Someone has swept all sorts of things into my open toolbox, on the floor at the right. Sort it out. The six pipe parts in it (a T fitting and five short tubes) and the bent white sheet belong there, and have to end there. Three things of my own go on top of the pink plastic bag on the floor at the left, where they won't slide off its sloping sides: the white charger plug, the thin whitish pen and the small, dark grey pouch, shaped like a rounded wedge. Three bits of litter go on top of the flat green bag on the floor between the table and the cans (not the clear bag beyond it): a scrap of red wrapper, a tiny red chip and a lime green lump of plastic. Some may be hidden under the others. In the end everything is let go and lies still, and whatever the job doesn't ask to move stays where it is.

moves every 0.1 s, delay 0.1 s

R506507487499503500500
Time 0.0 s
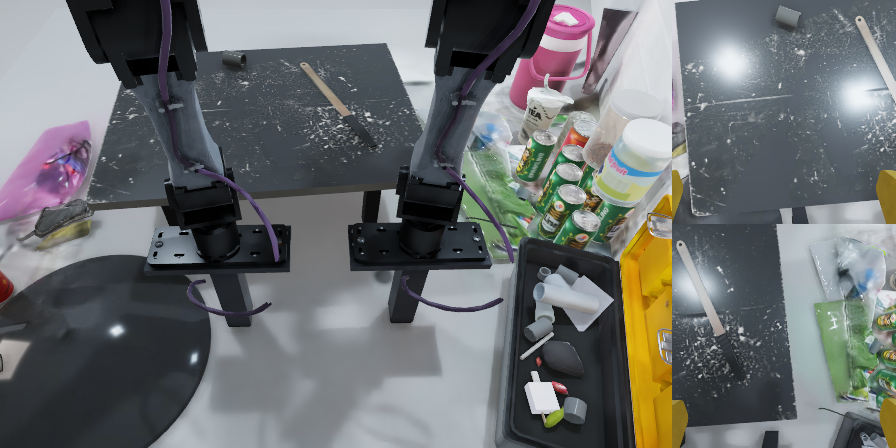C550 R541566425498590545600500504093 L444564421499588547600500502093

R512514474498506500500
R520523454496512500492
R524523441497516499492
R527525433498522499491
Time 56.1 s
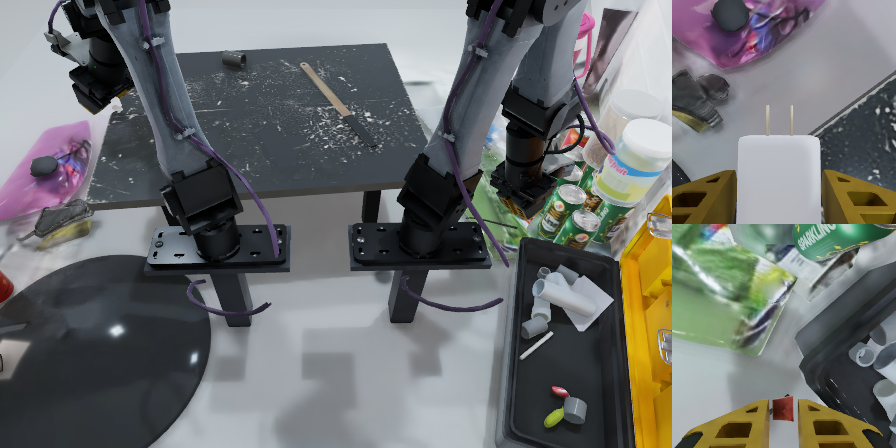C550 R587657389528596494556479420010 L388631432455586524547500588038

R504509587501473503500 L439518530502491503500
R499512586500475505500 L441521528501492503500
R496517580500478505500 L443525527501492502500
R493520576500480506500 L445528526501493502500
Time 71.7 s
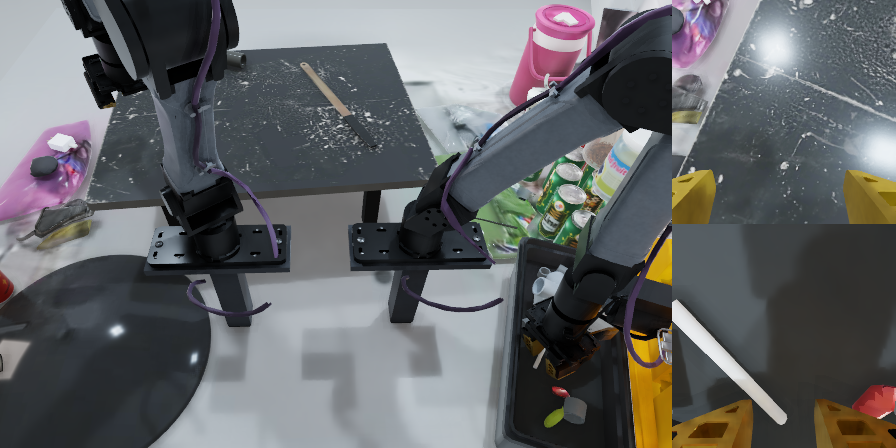C550 R585675323504599485542485410025 L413617417474586544586500551060

R500506499499486501500
R500506499499491500500
R500505499499495500500
R500505499
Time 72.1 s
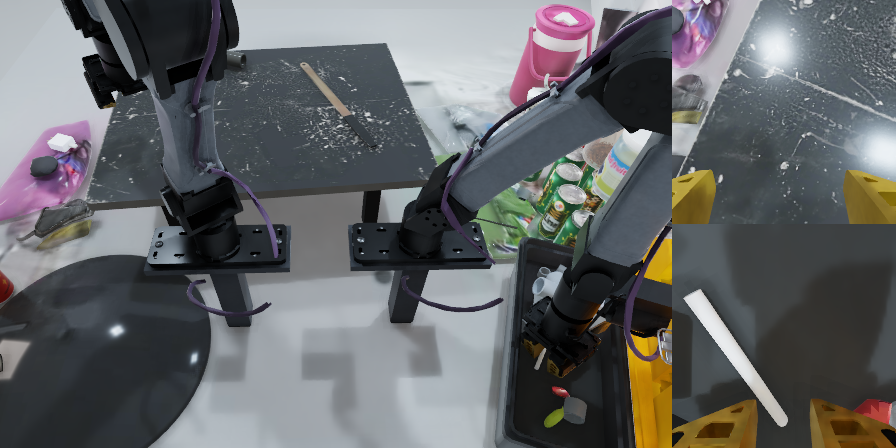C550 R586675323505599484554484417022 L413617417474586544586500551060

R500505499
R500505499
R499505499
R499505499
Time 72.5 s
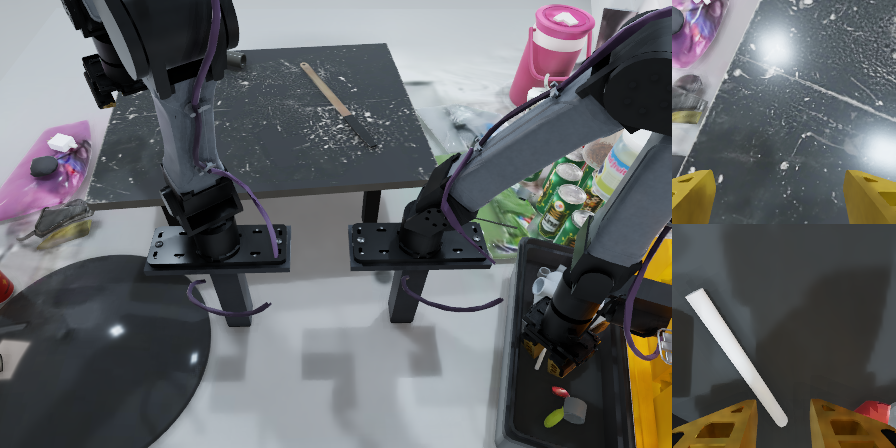C550 R586675323505599484555484418022 L413617417474586544586500551060

R499505499
R499505499
R499505499
R500505499
R499505499
R499505499
R499505500
R499505501
R498506501
R498507502
R498507502
R497507502
R497507502
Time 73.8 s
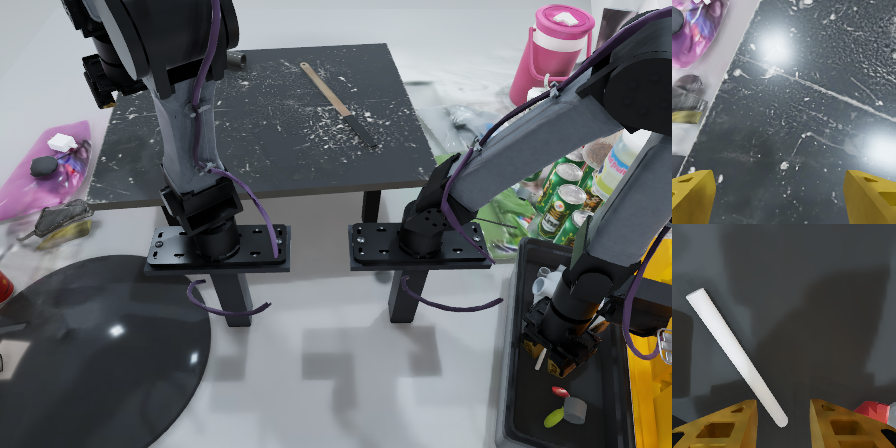C550 R586675323505599484555484418022 L413617417474586544586500551060

R497507502
R497507502500500500495
R497507502500500500495
R498507501500500500492
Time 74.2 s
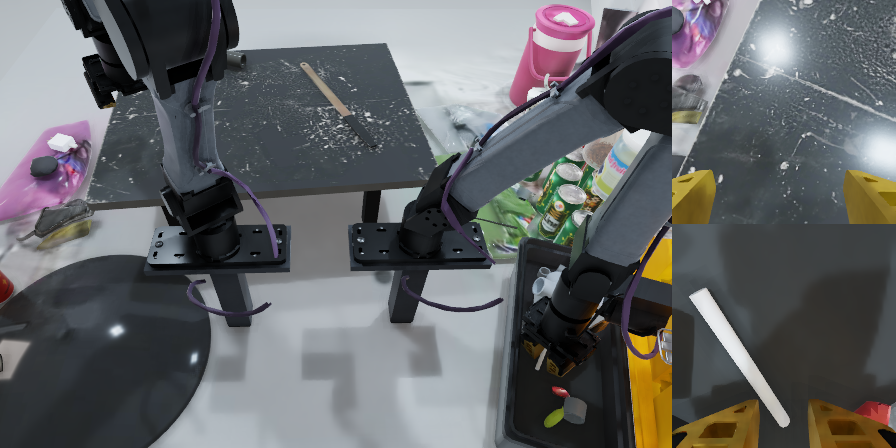C550 R585675324506599484555484418019 L413617417474586544586500551060

R498507501500501500492
R499506500500501500493
R500505500500501500495
R500504501500500500495
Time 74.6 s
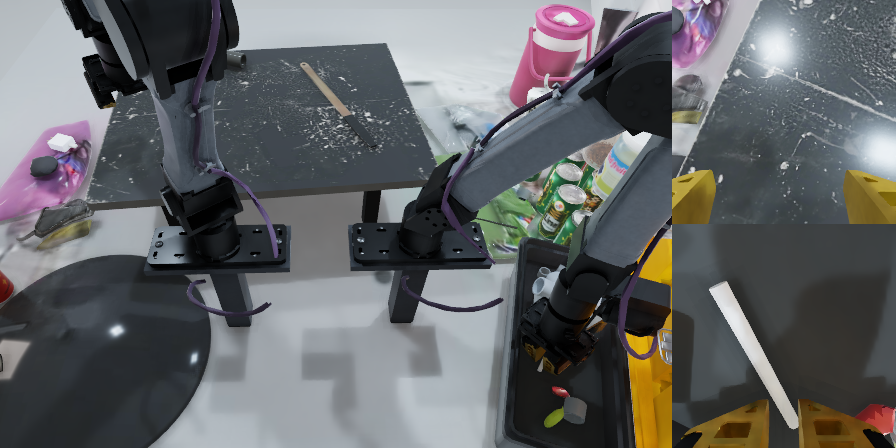C550 R585676323506598483555483418009 L413617417474586544586500551060

R499504502501500500495
R499504502501500500495
R499504502501500500495
R499504502501500500495
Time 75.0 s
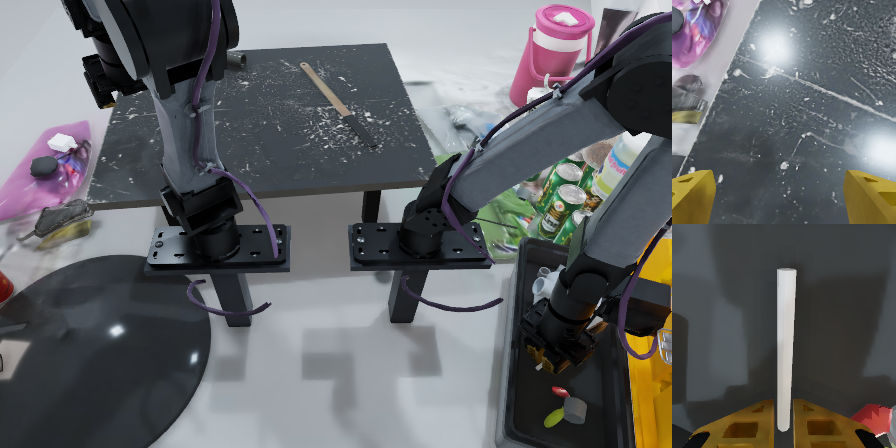C550 R586676323506598483555482419005 L413617417474586544586500551060

R499504502501500500506
R498504502
R498504503
R498504503
R497504503
R497504503
R497504503
R498504503
R498504503
R497504503
R497504503
R497504503
R497504503
R495501505502500502500
R491498506503501504500
R489489508503501504500
R486479511504501505500
R486465511503500505500
R491455508501500504500
R491456514497492505500
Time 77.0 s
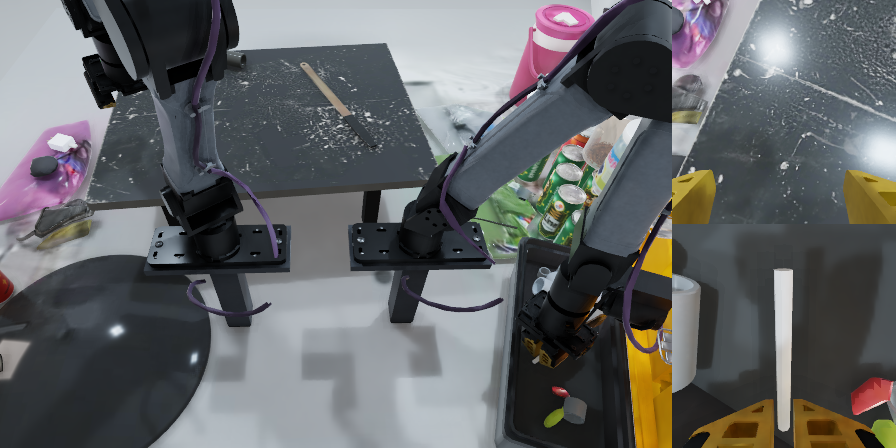C550 R583670324504599484556485418005 L413617417474586544586500551060

R489460522493484508500
R487463536494483508500
R485463544496486508500
R486465552500497506500
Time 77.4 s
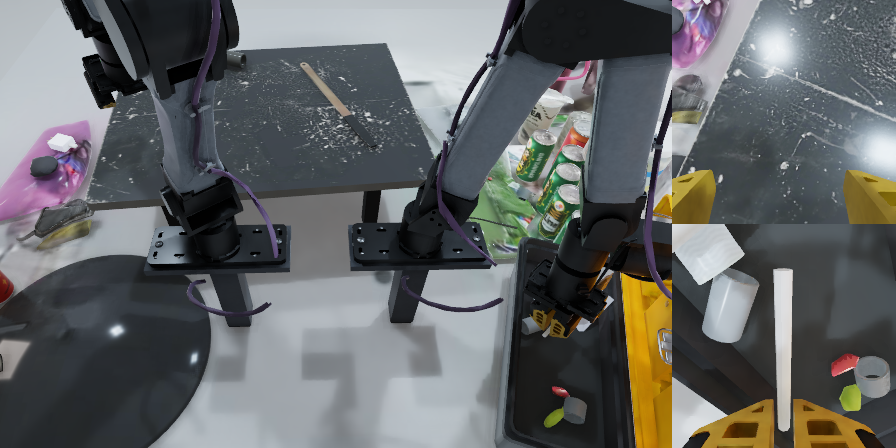C550 R584659330504598479566481428005 L413617417474586544586500551060

R485469558504506506500
R479471564506512505500
R478468568508514502500
R470464567508510500500
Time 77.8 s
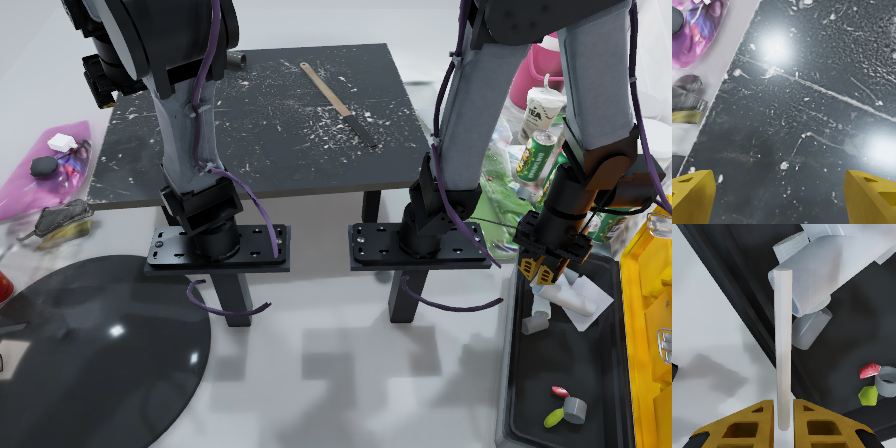C550 R580650350501598479574485434005 L413617417474586544586500551060

R462462564508506500500
R451462556506497501500
R444463550505490501500
R439463542504482502500
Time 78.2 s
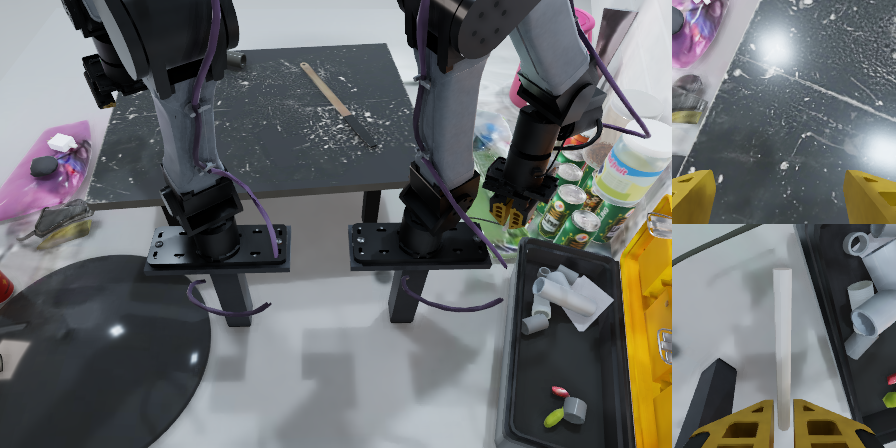C550 R570641370505599484579486441005 L413617417474586544586500551060

R436464536504477502500
R437466532504474502500
R438467530504473502500
R437472527504473503500
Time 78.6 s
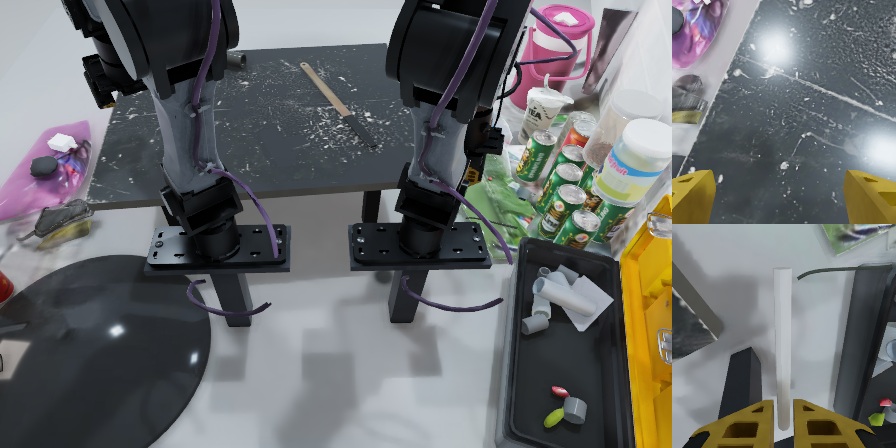C550 R551632384512599490595486473005 L413617417474586544586500551060

R434477526504473503500
R428480523503474504500
R423482522502475505500
R419482520501481505500
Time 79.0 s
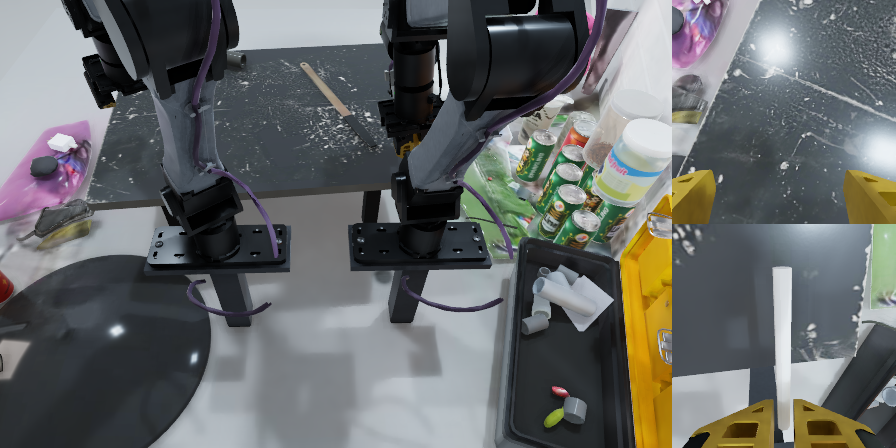C550 R530627393514599498598486513005 L413617417474586544586500551060

R418483519501485505500
R417485517500490505500
R416488515500494505500
R418494514500498505500
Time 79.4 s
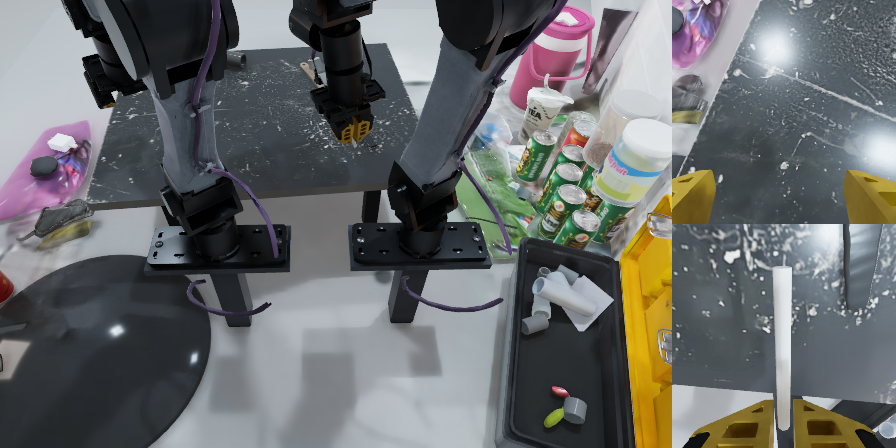C550 R505625400514599500592487537005 L413617417474586544586500551060

R421498513500500506500
R433508511500502506500
R441514511501502507500
R461520507501502506500
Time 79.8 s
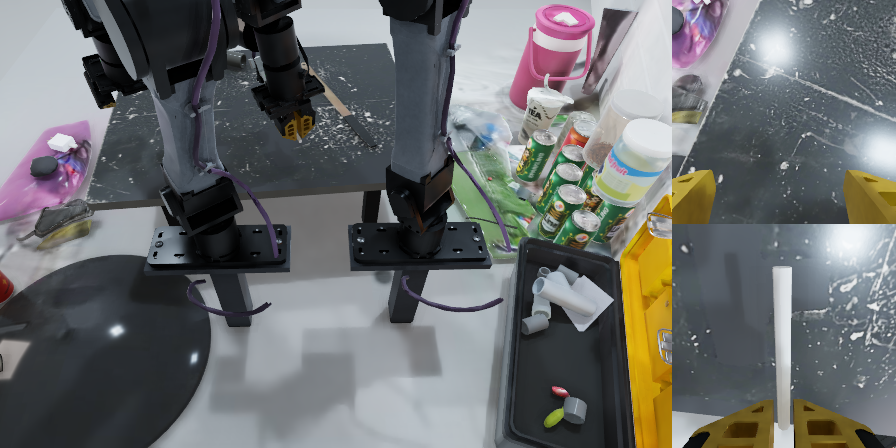C550 R483628404514599499590488543005 L413617417474586544586500551060

R474522505501502506500
R484517502501502506500
R490515499500502504500
R494512495499502502500
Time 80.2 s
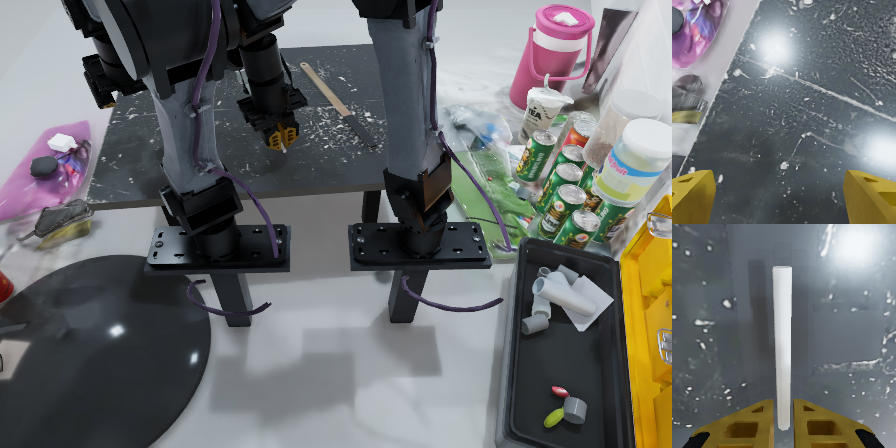C550 R477635406512599501590489543005 L413617417474586544586500551060

R495509494498502502500
R495505495499502502500
R495502495499502502500
R494501495499502502500
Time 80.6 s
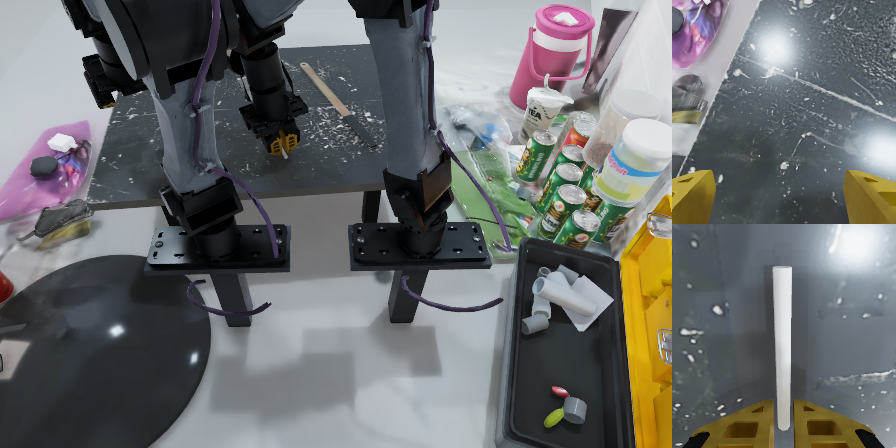C550 R477637405512599500590489542005 L413617417474586544586500551060

R495501495498502502500
R495501495
R495501495
R495500495
R495500495
R495500496
R496500496
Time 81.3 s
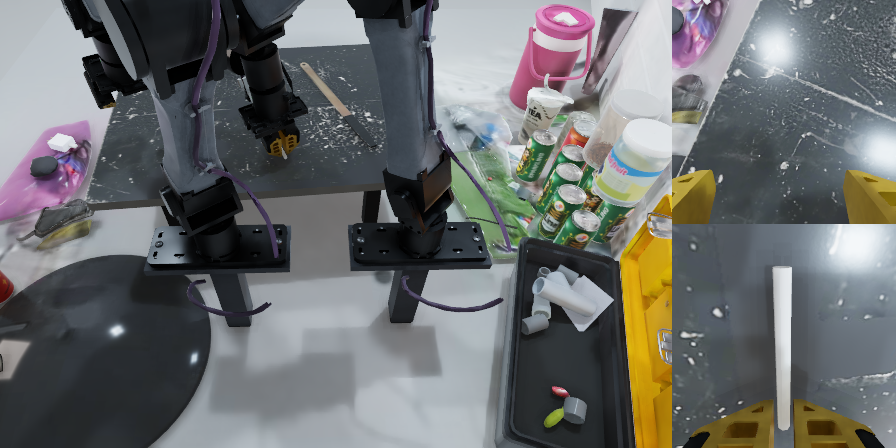C550 R477638405512599500590489541005 L413617417474586544586500551060

R496500496
R496499496
R496499496
R496500496
R496500496
R496499496
R496499496
R496500496
R496500496499500502514
R496500496499500502510
R496500496499500501506
R496499496
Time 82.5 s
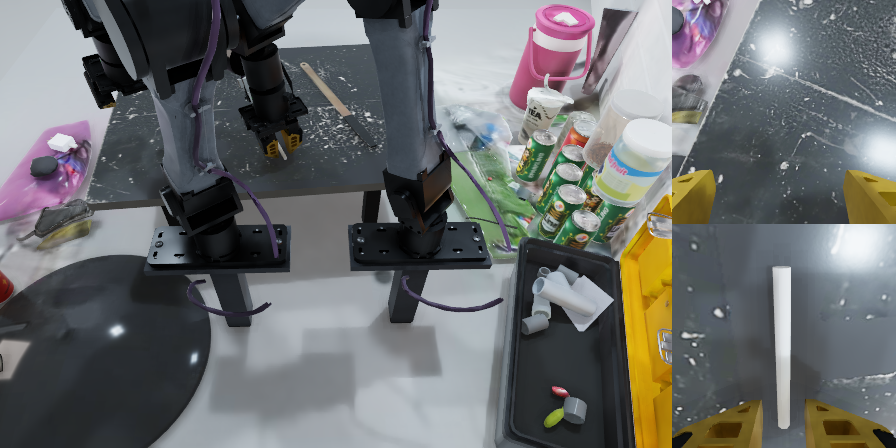C550 R477638405512599500590489541016 L413617417474586544586500551060

R496499497
R496499497
R496499497
R500483494498501500500
R504467491497501498500
R525455490499504497500
R542445491504507499500
R564451488506512499500 L514503488496491495500
